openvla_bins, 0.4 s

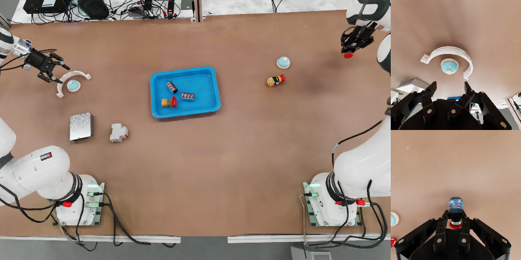R 747 -390 1142, 6 38 92, 98 15 -12, 39. L -655 -273 1177, 63 42 65, 24 -90 35, 80. Camera 1029, -6 -38 -92

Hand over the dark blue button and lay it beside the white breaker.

128 125 121 128 128 128 0 128 128 129 128 128 128 231
